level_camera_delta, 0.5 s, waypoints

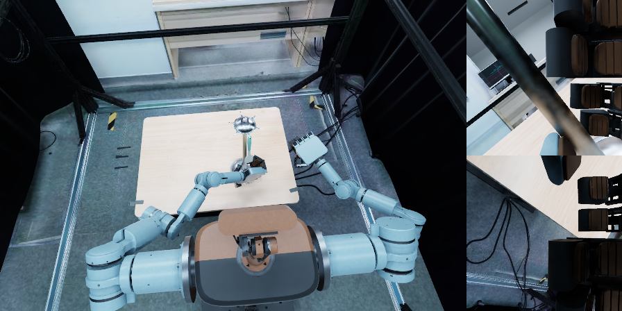R 274 1075 632, 7 97 22, 12 21 -97, 15, tips -73 -80 101, -70 -103 106, -49 -116 106, -14 -82 62, 5 -92 53. L 39 1138 627, -35 -3 94, 90 27 34, 15, tips -74 83 100, -71 113 107, -43 108 98, -12 82 61, 8 91 52. Camera 1238, -2 87 50, 100 2 0

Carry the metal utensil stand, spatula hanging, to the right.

R500500500500500500501t500500500i500500500m500500500r500500500l500500500 L500511499500500499492t500500500i500499500m500500500r500500500l500500500
